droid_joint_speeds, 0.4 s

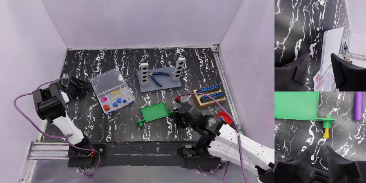R joints 50 37 27 -42 17 24, 146 -185 88, 61 26 -75, 36 -93 -4, 32. L joints 28 107 40 29 48 -42, 391 351 46, 81 -41 -41, 21 -45 87, 45. Camera -186 13 939, 51 2 -86, 1 -100 -2

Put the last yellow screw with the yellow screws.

[-0.01, -0.03, -0.13, 0.10, -0.01, -0.02, 0.64, 0.00, 0.00, 0.00, 0.00, 0.00, 0.00, 0.46]
